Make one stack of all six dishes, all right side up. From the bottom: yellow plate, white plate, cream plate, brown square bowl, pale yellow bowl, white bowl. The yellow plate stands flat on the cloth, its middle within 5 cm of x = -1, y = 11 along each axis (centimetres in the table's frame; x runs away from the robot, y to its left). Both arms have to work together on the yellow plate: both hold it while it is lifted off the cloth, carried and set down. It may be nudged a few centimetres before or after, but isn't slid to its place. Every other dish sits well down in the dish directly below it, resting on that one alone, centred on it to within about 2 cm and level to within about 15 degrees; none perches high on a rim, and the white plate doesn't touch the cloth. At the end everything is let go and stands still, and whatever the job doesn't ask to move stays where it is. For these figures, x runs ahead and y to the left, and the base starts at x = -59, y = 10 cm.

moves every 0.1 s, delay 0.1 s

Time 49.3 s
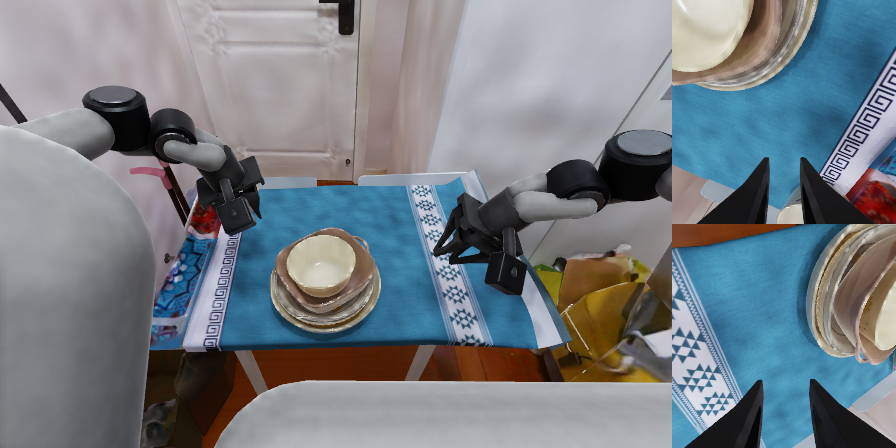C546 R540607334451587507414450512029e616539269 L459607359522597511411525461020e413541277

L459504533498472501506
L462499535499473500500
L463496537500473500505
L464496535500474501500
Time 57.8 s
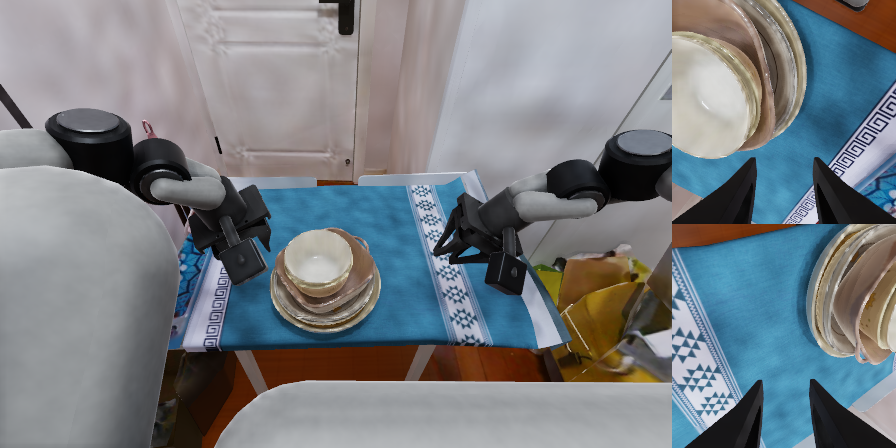C546 R540607334451587507414450512029e616539269 L464603332521597511413523456037e407525259

L487493499501501500506
L497495500
L500496501
L501497501
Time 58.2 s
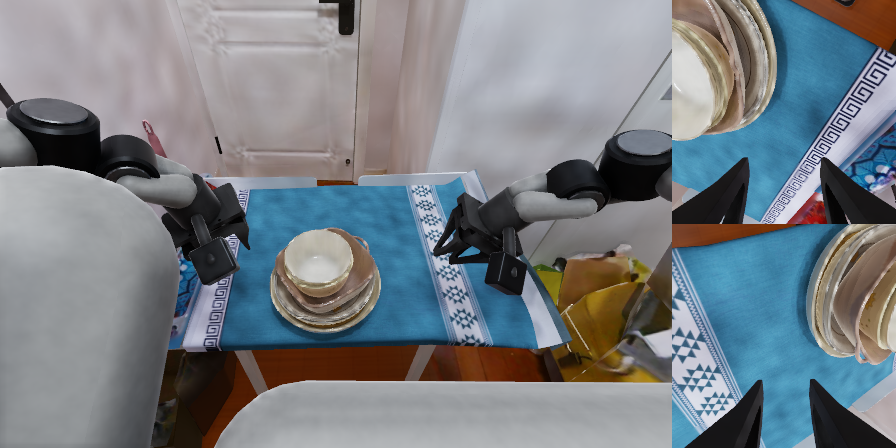C546 R541607334451587507414450512029e616539269 L458602332520597511413523456044e408519257

L501497502
L501496502
L501497501
hold
hold
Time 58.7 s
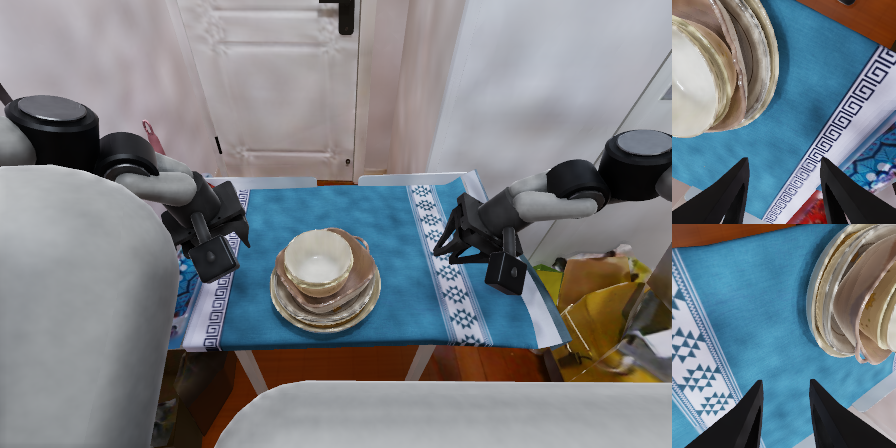C546 R540607334451587507414450512029e616539269 L458601332520597511413523457044e408519257

hold
hold
hold
hold
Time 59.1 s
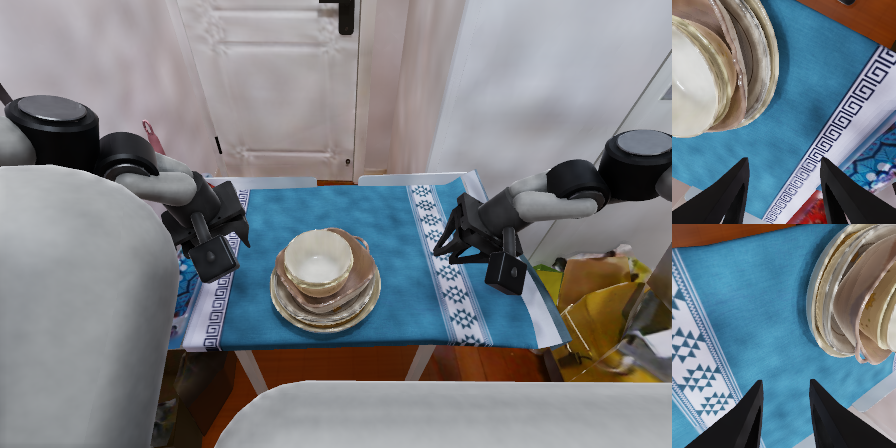C546 R540607334451587507414450512029e616539269 L458601332520597511413523457044e408519257

hold
hold
hold
hold
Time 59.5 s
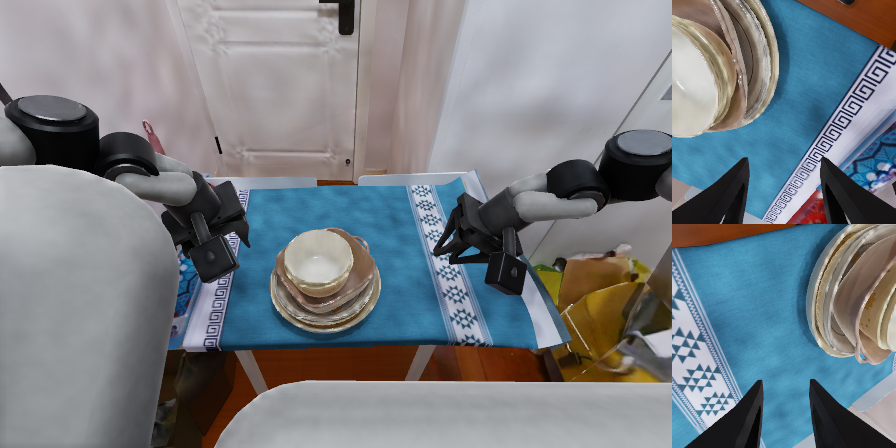C546 R540607334451587507414450512029e616539269 L458601332520597511413523457044e408519257

hold
hold
hold
hold
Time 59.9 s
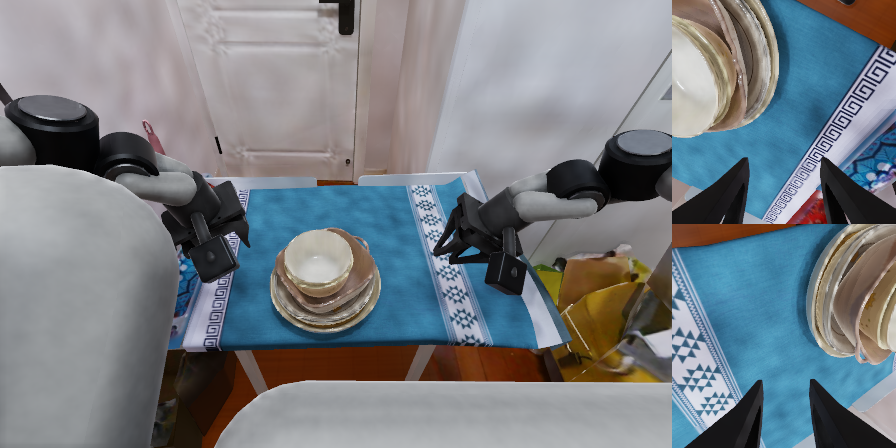C546 R541607334451587507414450512029e616539269 L458601332520597511413523457044e408519257

done
